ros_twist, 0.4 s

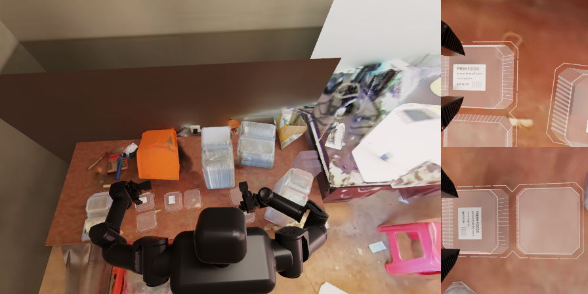R 279 -156 113, 1 0 -100, 17 -98 0, 60. L 397 518 98, 0 -1 -100, -98 -21 0, 49. Camera -36 -8 1497, 49 -1 -87, -5 -100 -2

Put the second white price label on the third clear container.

right_twist: {linear: {x: 0.000, y: 0.000, z: 0.000}, angular: {x: 0.00, y: 0.00, z: 0.00}}
right_gripper: {position: 0.061}
left_twist: {linear: {x: -0.005, y: 0.028, z: 0.089}, angular: {x: 0.00, y: 0.00, z: 0.00}}
left_gripper: {position: 0.049}
